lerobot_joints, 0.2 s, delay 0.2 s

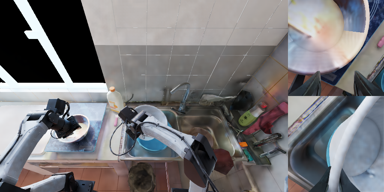R joints 53 106 91 -57 12 0, 280 1 303, 34 10 -94, 74 -64 20, 9. L joints 8 69 63 -67 4 -34, 245 335 338, 30 -3 -95, 64 -74 22, 44. Camera -54 -65 964, 68 5 -73, 7 -100 0
{"right_j1.pos": 52.7, "right_j2.pos": 106.4, "right_j3.pos": 90.6, "right_j4.pos": -57.1, "right_j5.pos": 11.8, "right_j6.pos": 0.0, "right_grip.pos": 9, "left_j1.pos": 8.4, "left_j2.pos": 69.0, "left_j3.pos": 63.4, "left_j4.pos": -67.3, "left_j5.pos": 3.8, "left_j6.pos": -34.2, "left_grip.pos": 45}

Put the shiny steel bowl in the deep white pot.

{"right_j1.pos": 53.0, "right_j2.pos": 112.8, "right_j3.pos": 89.2, "right_j4.pos": -56.6, "right_j5.pos": 20.6, "right_j6.pos": 3.7, "right_grip.pos": 0, "left_j1.pos": 37.0, "left_j2.pos": 77.5, "left_j3.pos": 73.1, "left_j4.pos": -75.3, "left_j5.pos": 19.3, "left_j6.pos": 1.8, "left_grip.pos": 46}
